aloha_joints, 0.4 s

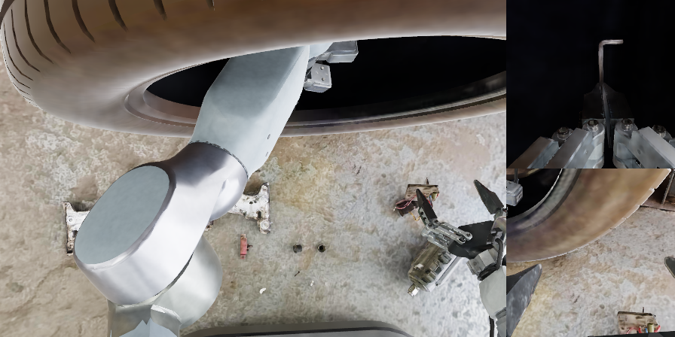R joints -113 72 28 122 12 -14 3, 304 -212 213, 81 11 -58, 13 -99 -2, 101. L joints 19 -87 29 -37 29 30 71, 464 26 33, -18 -7 -98, -98 -4 18, 2. Camera 304 201 849, 4 -16 -99, -1 -99 16
[0.335, -1.515, 0.513, -0.640, 0.510, 0.519, 1.240, 0.02, -1.975, 1.261, 0.485, 2.125, 0.217, -0.242, 0.054, 1.00]

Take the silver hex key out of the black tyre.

[0.334, -1.398, 0.531, -0.970, 0.565, 0.714, 1.297, 0.00, -1.975, 1.261, 0.485, 2.125, 0.217, -0.242, 0.054, 1.00]
